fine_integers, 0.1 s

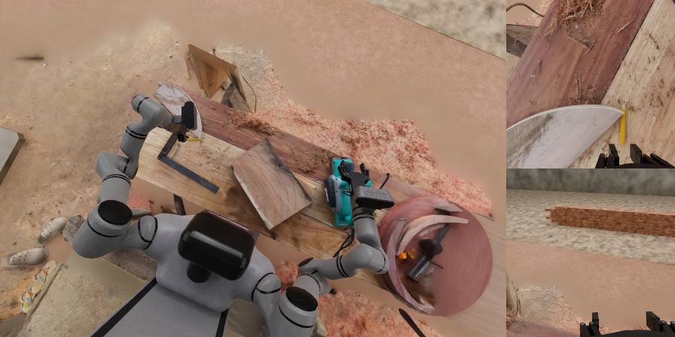R 428 -317 236, 79 22 -57, 28 -96 1, 64. L 305 331 64, 3 -3 -100, -88 -47 -1, 23. Camera 213 -33 1004, 8 4 -100, 42 -91 0
42779,-31672,23587,-26506,-3781,-13953,6420,30479,33148,6448,26790,-16118,624,2349

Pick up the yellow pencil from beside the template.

42779,-31672,23587,-26506,-3781,-13953,6420,30436,33409,6248,26499,-16954,-28,2023
